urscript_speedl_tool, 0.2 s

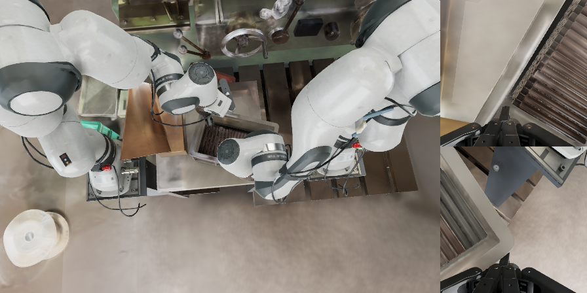R 147 997 115, 38 92 -8, 62 -32 -72, 0. L -60 1002 354, -1 100 0, 29 0 -96, 0. Camera 1126, -1 97 23, 100 1 0

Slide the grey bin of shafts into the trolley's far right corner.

speedl(in_tool([0.022, -0.026, 0.000, 0.02, 0.03, -0.02]), a=5) # right
rq_move(255) # right
speedl(in_tool([-0.011, -0.015, 0.006, -0.01, -0.03, -0.03]), a=5) # left
rq_move(255) # left
